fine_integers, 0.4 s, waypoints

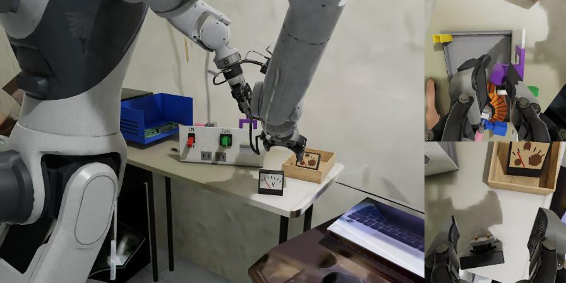R 337 -344 103, 68 23 -69, 30 -95 -3, 84. L 424 -176 170, 20 -37 -91, -89 -46 0, 16. Camera -517 -756 445, 75 58 -32, 61 -79 0
33678,-34393,10333,-27348,-3949,-11577,8425,42421,-17567,17039,24462,-14951,5445,1576

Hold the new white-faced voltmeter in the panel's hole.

26155,-34426,9453,-25610,-4988,-13505,8484,42432,-17557,17030,24462,-14946,5463,0
